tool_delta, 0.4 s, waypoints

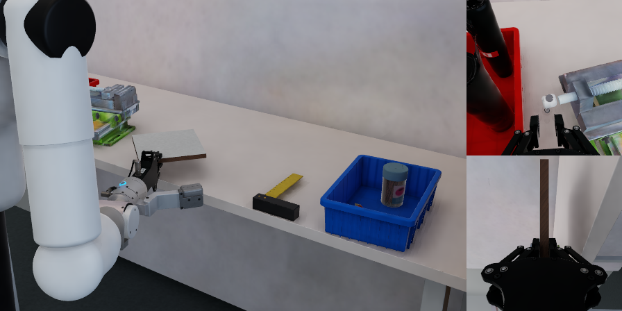R -160 553 1237, 20 -2 98, 1 100 2, 11. L -456 504 1577, 43 57 70, 85 0 -53, 19. Camera 609, 0 40 92, 100 0 0

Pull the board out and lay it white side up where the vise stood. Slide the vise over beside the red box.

R499548500499500500489 L433532413497499501501
